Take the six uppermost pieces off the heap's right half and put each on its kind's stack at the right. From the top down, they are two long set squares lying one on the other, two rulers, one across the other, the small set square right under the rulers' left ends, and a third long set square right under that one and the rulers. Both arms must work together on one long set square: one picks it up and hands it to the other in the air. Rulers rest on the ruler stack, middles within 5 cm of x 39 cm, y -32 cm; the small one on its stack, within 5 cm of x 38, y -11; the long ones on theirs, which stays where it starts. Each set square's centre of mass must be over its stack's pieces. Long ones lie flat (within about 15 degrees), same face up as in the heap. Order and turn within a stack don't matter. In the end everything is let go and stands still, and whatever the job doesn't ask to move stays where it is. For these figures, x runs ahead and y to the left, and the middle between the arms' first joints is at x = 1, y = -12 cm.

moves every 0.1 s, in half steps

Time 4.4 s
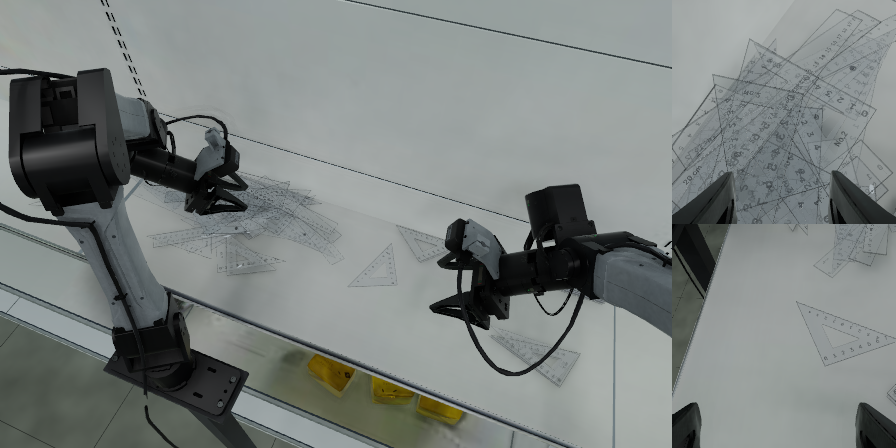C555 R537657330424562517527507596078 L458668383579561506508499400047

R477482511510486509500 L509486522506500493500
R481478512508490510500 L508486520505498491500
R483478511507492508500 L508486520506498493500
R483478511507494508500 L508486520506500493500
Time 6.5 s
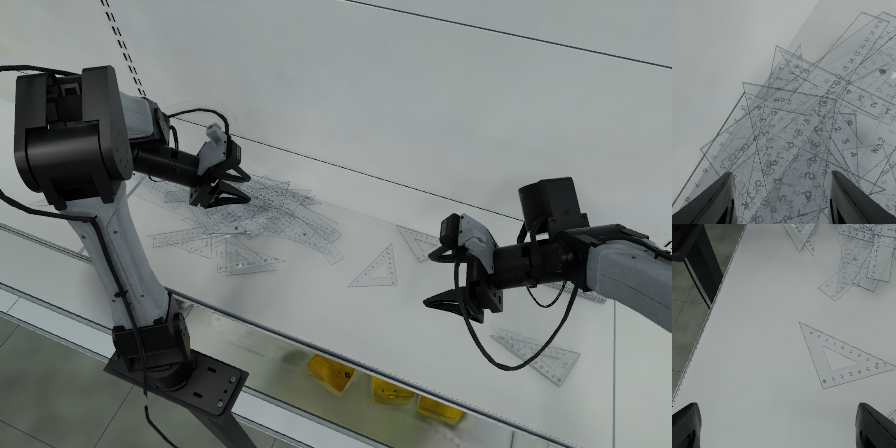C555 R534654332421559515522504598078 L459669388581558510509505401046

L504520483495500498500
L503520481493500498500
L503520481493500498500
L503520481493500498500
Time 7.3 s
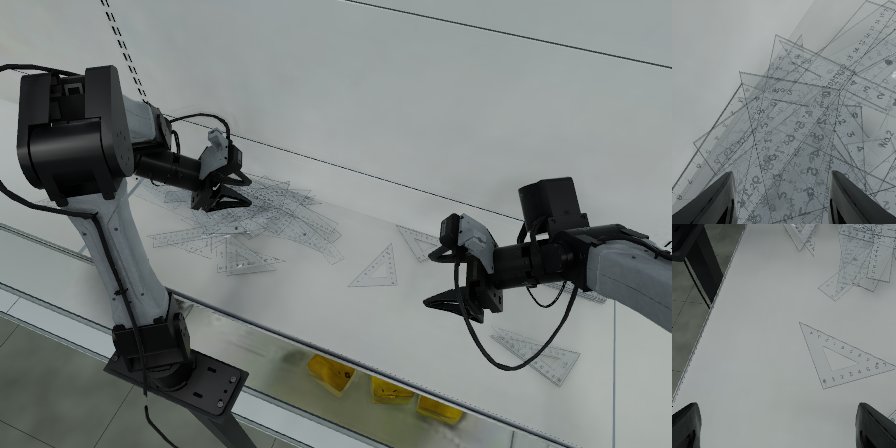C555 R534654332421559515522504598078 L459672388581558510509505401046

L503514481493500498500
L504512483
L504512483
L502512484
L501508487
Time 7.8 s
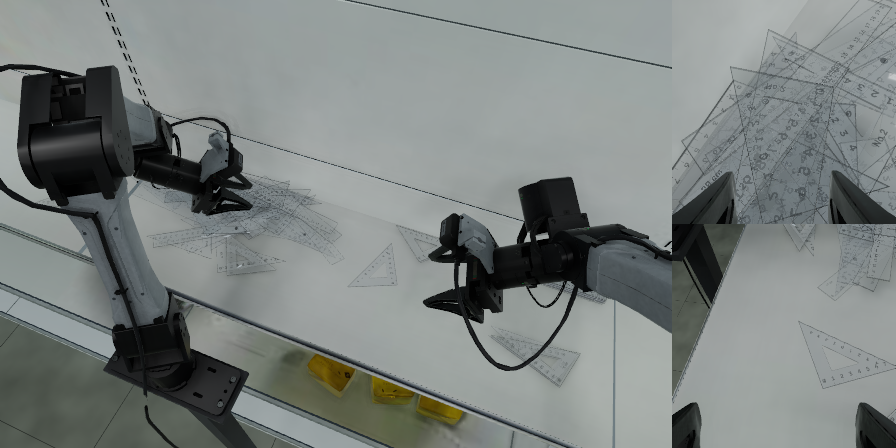C555 R534654332421559515522504597078 L459673387581558509509503400046

L501504491
L500504494
L500504496
L499504496
L499504496
L500500500500500500500
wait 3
L500500500500500500495
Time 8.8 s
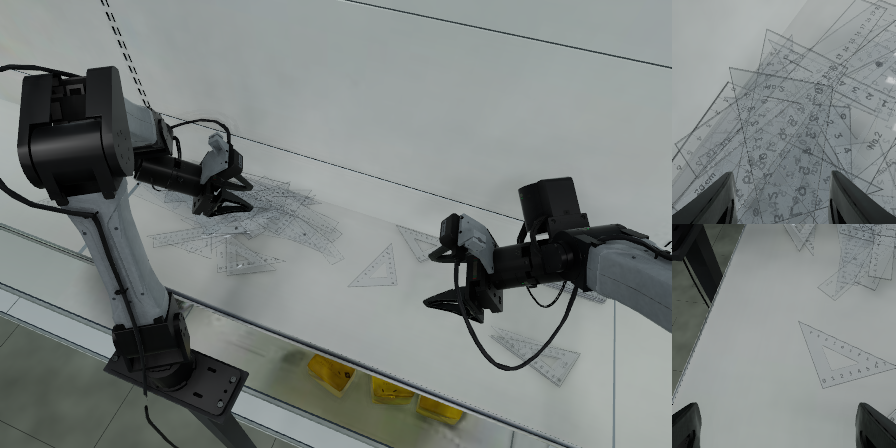C555 R534654332421559515522504597078 L460673386582557509509502400045

L500500500500500500495
L500500500500500500494
L500500500500500500494
L500500500500500500494
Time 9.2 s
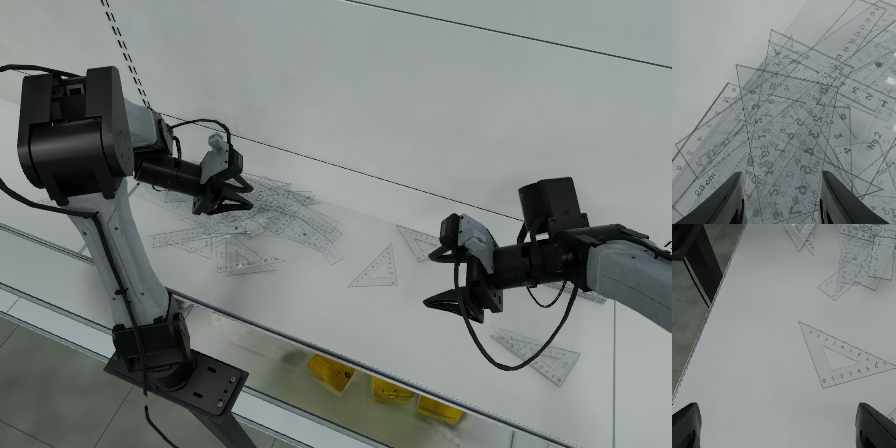C555 R534654332421559515522504597078 L460673386582557509509502400037

L500500500500500500494
L500500500500500500494
L500500500500500500494
L500500500500500500494
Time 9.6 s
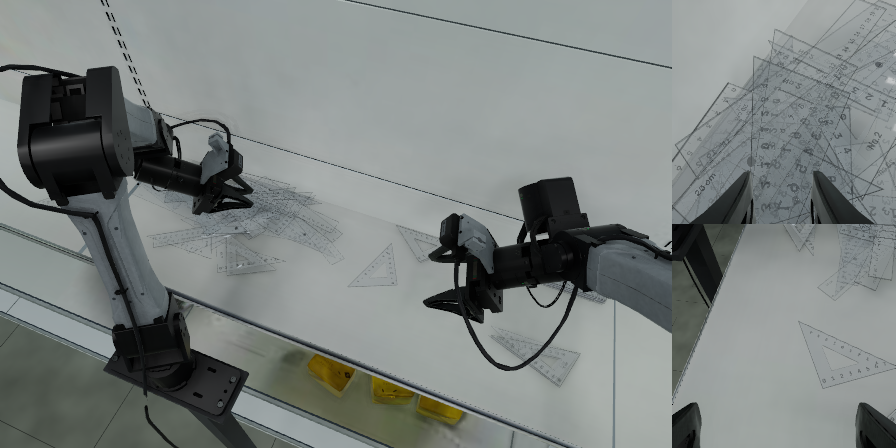C555 R534654332421559515522504597078 L460673386582557509509502400029

L500500500500500500494
L500500500500500500494
L500500500500500500495
L498480507507500502507
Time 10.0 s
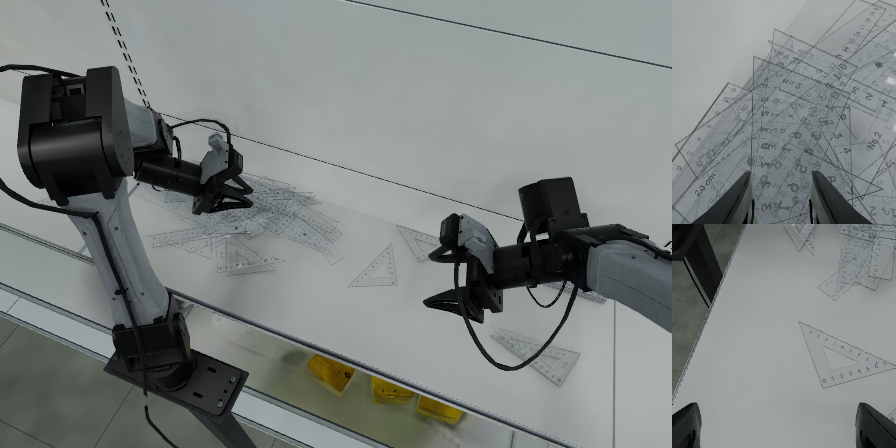C555 R534654332421559515522504597078 L460673386582557509509502400029

L497462514516500502500
L491440495512500502500
L488418475507500502500
L501422476507502502500
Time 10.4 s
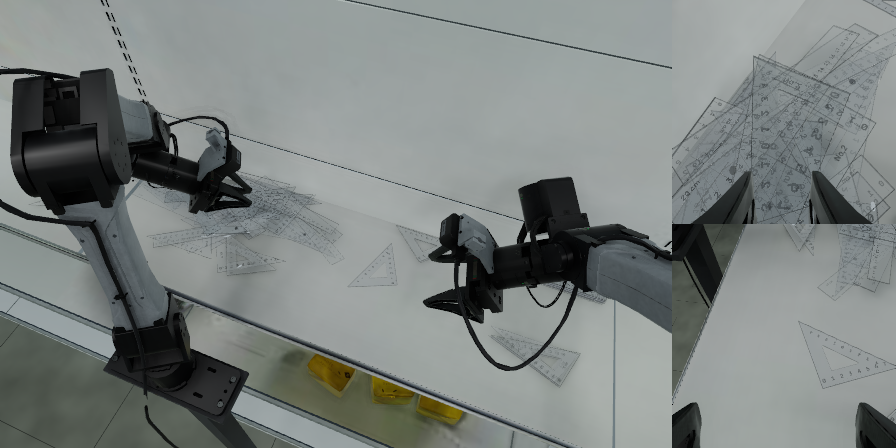C555 R534654332421559515522504597078 L460666382582557507509499400029

L511436489512500502500
L533452480509504501500
L554456463502508499500
L554460463500510500500
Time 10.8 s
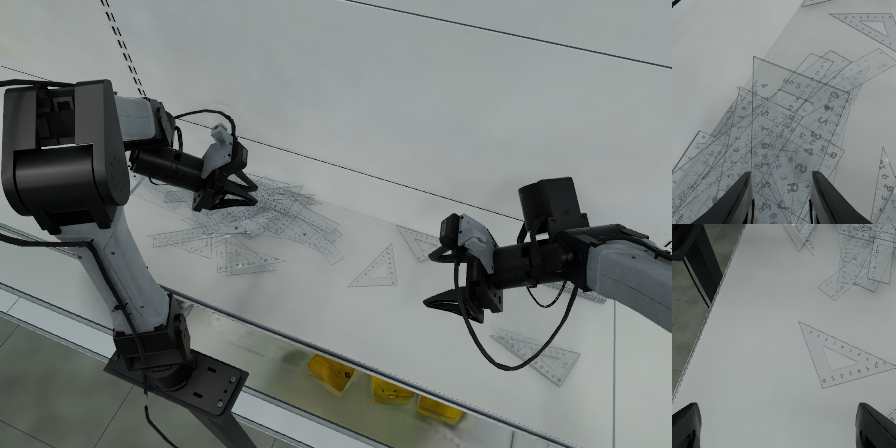C555 R534654332421559515522504597078 L465661378582557504505501400029

L555468461502512499500
L558478456502514499500
L560484450502518499500
L561484452504518499500
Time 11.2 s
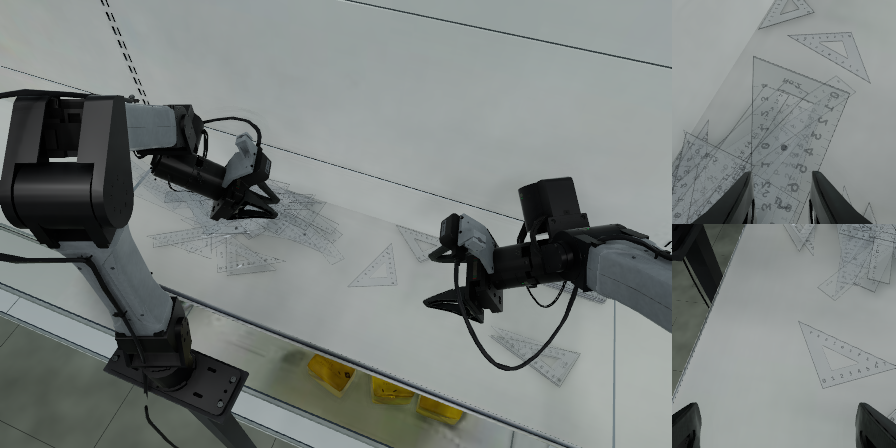C555 R534654332421559515522504597078 L475660369582558495494499400029

L563484453504520499500
L563484452504518499500
L563484452504518499500
L562484450502518499500
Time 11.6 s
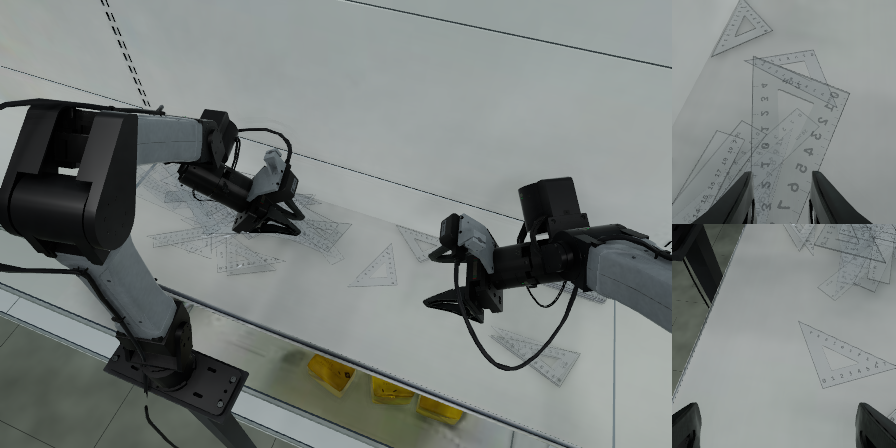C555 R534654332421559515522504597078 L486660360580558484481499402029

L561486452500518500500
L563486452499518498500
L564486451499518498500
L562486450499516498500
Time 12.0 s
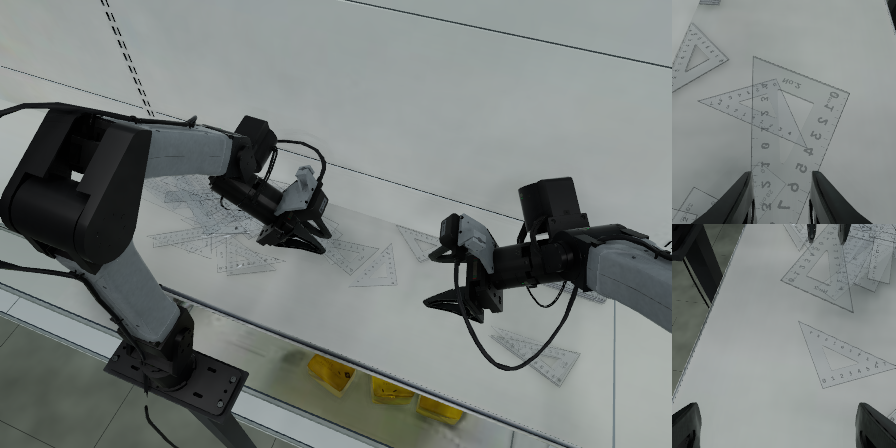C555 R534654332421559515522504597078 L497661351577558473468499405029

L555484455499514498500
L547484462499512498500
L539484469501510497500
L534484476501508497500
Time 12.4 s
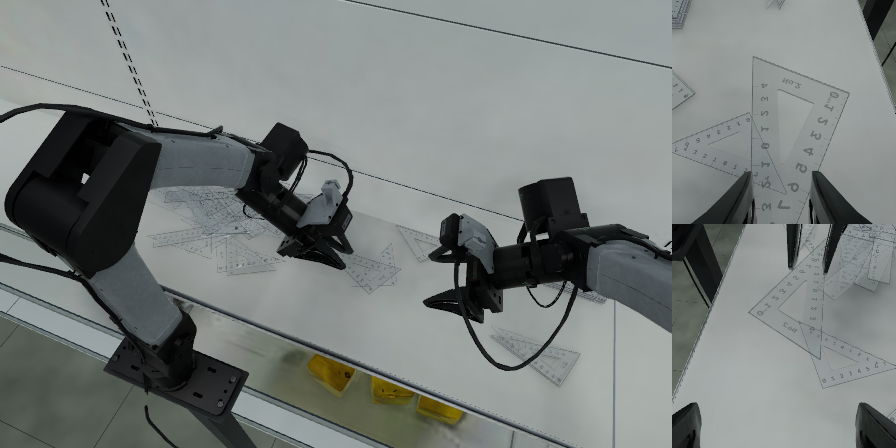C555 R534654332421559515522504597078 L504661344574558466459498409029

L527486481
L521486487501504497500
L517488489
L518486491501504497500
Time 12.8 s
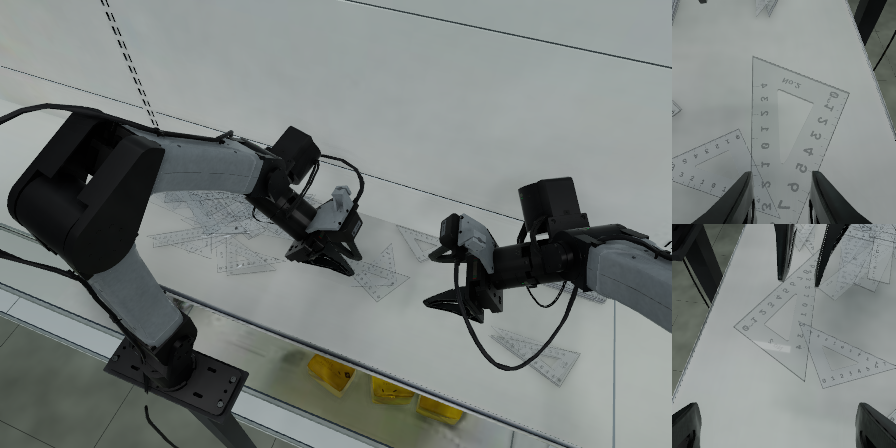C555 R534654332421559515522504597078 L507661342573558463457497410028

L518488491
L519488493503504497500
L519488493503504497500
L516488496
